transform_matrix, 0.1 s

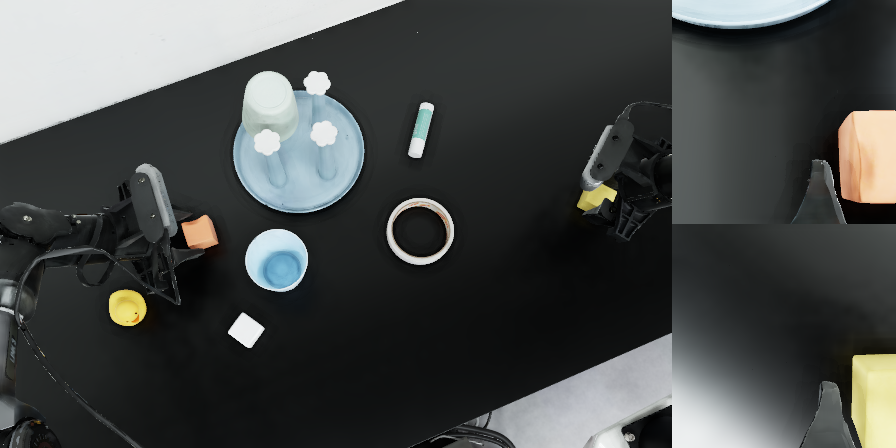R 288 -412 27, 17 12 -98, 58 -81 0, 50. L 469 117 27, -4 -61 -79, -100 8 -1, 49. Camera 226 8 765, 23 -10 -97, -41 -91 0
right matrix: 0.793 0.583 0.175 0.288 0.570 -0.812 0.124 -0.412 0.215 0.001 -0.977 0.027; gripper: 0.050
left matrix: -0.073 -0.997 -0.039 0.469 -0.787 0.082 -0.612 0.117 0.613 -0.014 -0.790 0.027; gripper: 0.049

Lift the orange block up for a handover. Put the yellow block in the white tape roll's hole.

right matrix: 0.788 0.590 0.174 0.288 0.578 -0.807 0.117 -0.412 0.210 0.009 -0.978 0.026; gripper: 0.045
left matrix: -0.069 -0.997 -0.037 0.469 -0.788 0.078 -0.610 0.118 0.611 -0.013 -0.791 0.025; gripper: 0.044
